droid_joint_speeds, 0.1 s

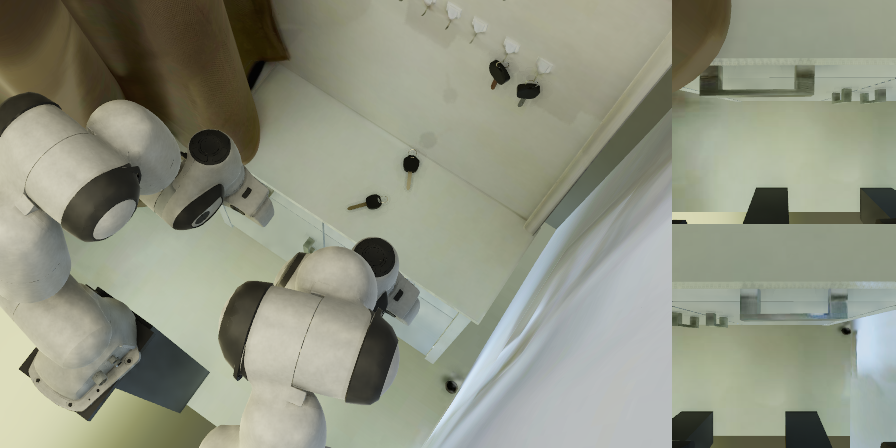R joints 20 15 -5 -160 13 175 48, 355 -155 200, 0 0 -100, 0 -100 0, 77. L joints -11 14 1 -161 -2 175 38, 354 176 200, 0 0 -100, 1 -100 0, 76. Camera 45 -295 1781, 24 16 -96, 57 -82 0

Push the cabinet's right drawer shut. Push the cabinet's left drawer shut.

[-0.02, 0.01, 0.01, 0.01, 0.01, 0.00, -0.01, 0.00, -0.03, 0.00, 0.04, 0.04, 0.03, -0.03, -0.02, 0.00]
